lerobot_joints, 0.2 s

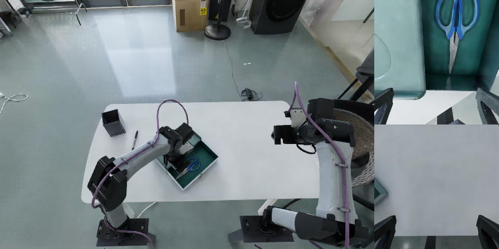R joints -12 75 92 -79 -6 -10, 277 -355 304, 47 1 -88, -1 -100 -1, 90. L joints -42 103 83 -67 -1 4, 254 83 122, 4 -1 -100, -73 -69 -3, 90. Camera -86 31 935, 56 -1 -83, -2 -100 -1
{"right_j1.pos": -12.5, "right_j2.pos": 74.9, "right_j3.pos": 91.5, "right_j4.pos": -79.2, "right_j5.pos": -6.1, "right_j6.pos": -10.3, "right_grip.pos": 100, "left_j1.pos": -42.4, "left_j2.pos": 103.5, "left_j3.pos": 83.1, "left_j4.pos": -67.5, "left_j5.pos": -1.2, "left_j6.pos": 4.2, "left_grip.pos": 100}

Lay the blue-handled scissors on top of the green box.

{"right_j1.pos": -12.5, "right_j2.pos": 74.9, "right_j3.pos": 91.5, "right_j4.pos": -79.2, "right_j5.pos": -6.1, "right_j6.pos": -10.3, "right_grip.pos": 100, "left_j1.pos": -47.5, "left_j2.pos": 106.8, "left_j3.pos": 82.1, "left_j4.pos": -66.2, "left_j5.pos": -2.8, "left_j6.pos": 2.6, "left_grip.pos": 100}
